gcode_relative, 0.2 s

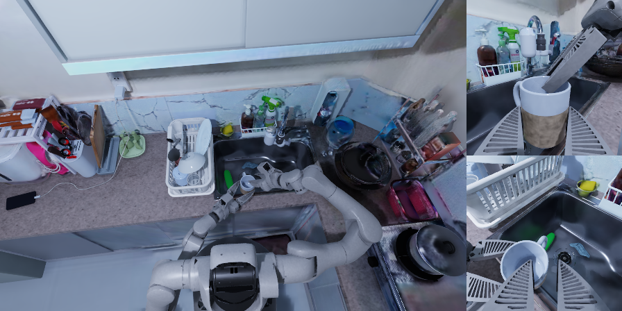R 462 -124 319, 43 43 -79, 71 -71 1, 41. L 439 -86 272, 70 -68 -22, -70 -72 -1, 79. Camera -91 -2 1462, 52 -2 -85, -4 -100 -1

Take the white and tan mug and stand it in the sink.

T1 G91 G1 X1.4 Y1.5 Z-2.7 A0.0 B0.0 C0.0 S40.0
T2 G91 G1 X0.0 Y0.0 Z0.0 A0.0 B0.0 C0.0 S65.9
